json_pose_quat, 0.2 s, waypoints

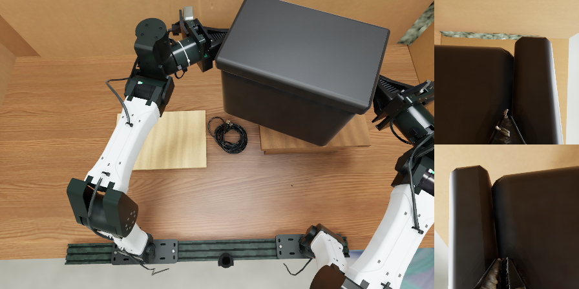R 322 -313 270, 91 40 -9, -12 5 -99, 0. L 463 -20 261, 46 -89 -2, 2 -1 100, 0. Camera 21 11 757, 34 1 -94, -3 -100 -2
{"right": {"position": [0.322, -0.313, 0.270], "rotation": [0.580, -0.599, 0.432, -0.343], "gripper": 0.000}, "left": {"position": [0.463, -0.020, 0.261], "rotation": [0.682, 0.693, 0.173, 0.160], "gripper": 0.000}}

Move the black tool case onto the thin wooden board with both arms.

{"right": {"position": [0.305, -0.245, 0.304], "rotation": [0.614, -0.629, 0.351, -0.325]}, "left": {"position": [0.403, 0.010, 0.311], "rotation": [0.699, 0.678, 0.138, 0.184]}}
